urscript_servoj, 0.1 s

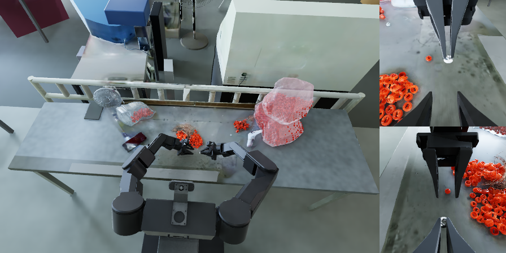R joints -60 35 89 -62 -44 48 -11, 474 -89 60, 6 89 -46, 100 -7 -1, 7. L joints 49 -13 -52 46 17 -68 1, 485 -23 43, -7 -88 -47, -100 7 0, 31. Camera -156 -38 1316, 55 3 -84, 7 -100 1
servoj([-1.0559, 0.6048, 1.5513, -1.0876, -0.7721, 0.8423, -0.1950]) # right
rq_move(238) # right
servoj([0.8570, -0.2220, -0.9009, 0.8076, 0.2946, -1.1783, 0.0114]) # left
rq_move(177) # left

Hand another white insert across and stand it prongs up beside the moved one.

servoj([-1.0558, 0.5974, 1.5437, -1.0813, -0.7900, 0.8306, -0.1835]) # right
rq_move(255) # right
servoj([0.8550, -0.2070, -0.9019, 0.8138, 0.3043, -1.1730, -0.0061]) # left
rq_move(174) # left
